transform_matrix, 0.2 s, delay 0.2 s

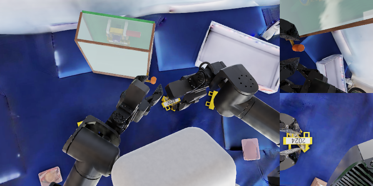R 312 -109 24, -11 41 -91, 97 25 0, 33. L 363 -42 151, 57 -55 -61, -70 -72 0, 41. Camera 151 33 1132, 18 -3 -98, -15 -99 0
right matrix: -0.222 0.969 -0.106 0.312 0.878 0.246 0.410 -0.109 0.423 -0.002 -0.906 0.024; gripper: 0.033
left matrix: 0.440 -0.697 0.567 0.363 -0.428 -0.717 -0.550 -0.042 0.790 0.000 -0.614 0.151; gripper: 0.041

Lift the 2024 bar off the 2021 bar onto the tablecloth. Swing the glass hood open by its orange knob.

right matrix: -0.222 0.969 -0.105 0.312 0.878 0.246 0.410 -0.109 0.423 -0.001 -0.906 0.023
left matrix: 0.440 -0.696 0.567 0.369 -0.424 -0.718 -0.552 -0.049 0.792 0.002 -0.611 0.145; gripper: 0.040
